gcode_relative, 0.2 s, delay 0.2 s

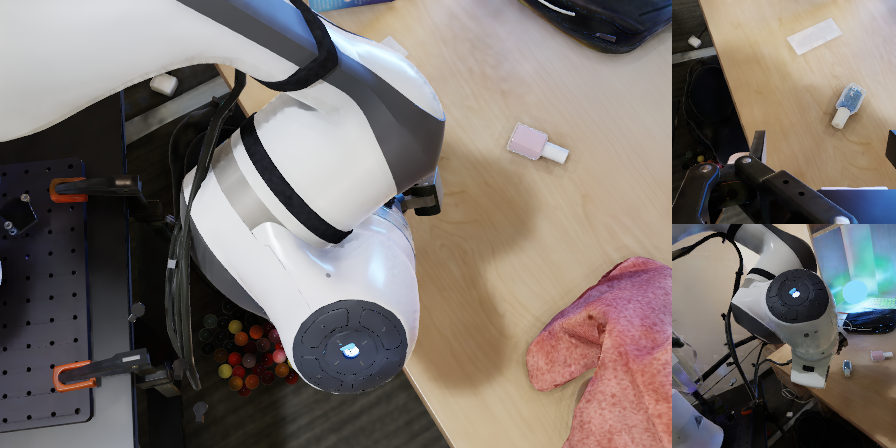R 457 14 162, 12 61 -78, 98 4 18, 88. Camera 395 -275 926, 4 31 -95, 99 -13 0

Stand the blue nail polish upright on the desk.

G91 G1 X15.5 Y14.5 Z-23.7 A2.3 B2.0 C-7.6 S88.4
